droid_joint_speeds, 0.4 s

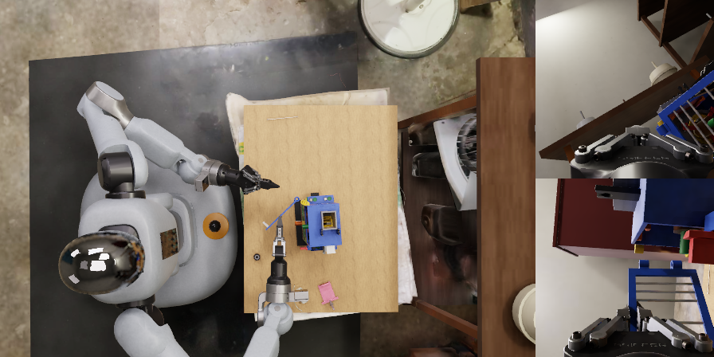R joints 44 40 -117 109 154 -18 -46, 408 17 269, 13 99 -3, 6 -3 -100, 10. L joints 88 -50 -2 -120 23 -16 -40, 411 116 263, 86 -29 43, -4 -86 -50, 0. Camera 343 132 1992, 2 1 -100, 99 -12 2

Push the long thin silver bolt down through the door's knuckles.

[-0.02, -0.01, 0.03, -0.02, -0.02, 0.00, 0.02, 1.00, 0.00, 0.00, 0.00, 0.00, 0.00, 0.00, 0.00, 1.00]
